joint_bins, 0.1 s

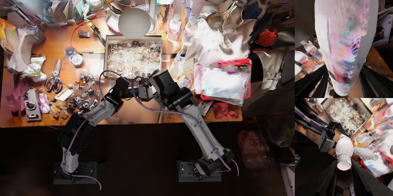R joints 31 98 108 -78 4 -12, 330 -124 285, 35 14 -93, 65 -75 13, 31. L joints -35 122 70 37 43 32, 383 -100 163, 18 -97 -19, -92 -10 -37, 61. Camera 83 -57 1254, 22 0 -97, -2 -100 0

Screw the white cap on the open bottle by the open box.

127 128 128 128 126 131 119 128 128 128 128 124 129 59
